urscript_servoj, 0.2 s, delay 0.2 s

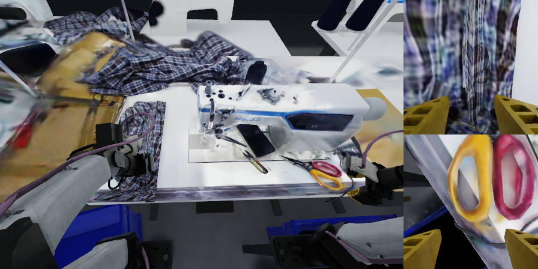R joints -57 96 59 -60 -14 -117, 173 -442 47, 15 22 -96, 86 -51 2, 67. L joints 10 75 34 -28 10 0, 263 267 36, 38 -11 -92, 10 -98 16, 47. Camera 17 78 577, 57 -4 -82, -4 -100 3
servoj([-0.9944, 1.6725, 1.0367, -1.0412, -0.2467, -2.0491]) # right
rq_move(74) # right
servoj([0.1729, 1.3051, 0.5975, -0.4900, 0.1771, 0.0037]) # left
rq_move(129) # left

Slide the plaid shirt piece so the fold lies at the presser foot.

servoj([-1.0002, 1.6902, 1.0354, -1.0829, -0.2718, -2.0592]) # right
rq_move(73) # right
servoj([0.1694, 1.2440, 0.5987, -0.4430, 0.2011, 0.0352]) # left
rq_move(137) # left
